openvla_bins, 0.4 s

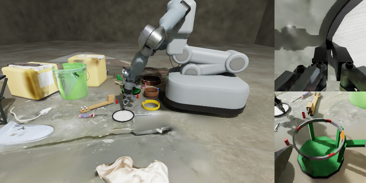R 6 -293 1497, -59 71 -38, -73 -27 62, 101. L -115 144 1133, -26 90 35, 13 40 -91, 8. Camera 603, 0 -92 -40

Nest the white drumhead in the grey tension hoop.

128 128 128 128 128 128 255 129 119 125 128 128 129 0
